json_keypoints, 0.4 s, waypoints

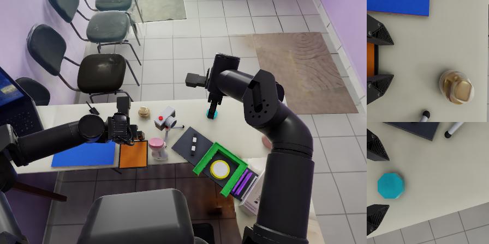R 569 -222 53, 0 0 -100, 95 -31 0, 71. L 463 133 12, 24 1 -97, 3 -100 0, 50. Camera 81 -72 919, 45 -2 -89, -4 -100 0
{"right": {"points": [569.1, -221.3, 173.0, 525.2, -207.5, 53.2, 612.2, -235.8, 52.9]}, "left": {"points": [433.6, 132.2, 128.8, 463.5, 98.5, 12.2, 461.7, 168.3, 12.4]}}

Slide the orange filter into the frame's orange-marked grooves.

{"right": {"points": [569.1, -221.3, 173.0, 524.8, -207.4, 53.2, 612.6, -236.0, 52.9]}, "left": {"points": [425.6, 132.9, 128.3, 455.7, 98.5, 12.0, 453.2, 168.1, 11.6]}}
